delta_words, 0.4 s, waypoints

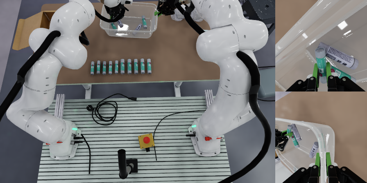R 121 909 830, -64 77 4, 77 64 -5, 15. L -156 965 839, -22 98 4, 79 20 -58, 18. Camera 1006, 0 94 34, 100 0 0

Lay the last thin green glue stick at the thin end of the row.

R right 1 near 1 tipaway 0 close 15 L right 3 up 10 tipaway 0 close 18
